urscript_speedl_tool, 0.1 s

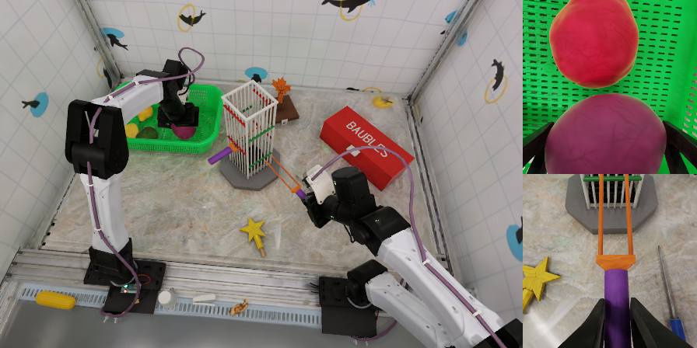R 137 694 349, -44 70 56, 78 -1 62, 18. L -235 752 641, 3 96 27, 100 -3 3, 78. Camera 829, 2 85 52, 100 -2 0

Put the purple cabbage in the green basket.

speedl(in_tool([0.006, 0.002, -0.003, 0.00, 0.00, 0.00]), a=5) # right
rq_move(255) # right
speedl(in_tool([-0.005, 0.000, 0.008, -0.02, -0.03, -0.01]), a=5) # left
rq_move(62) # left
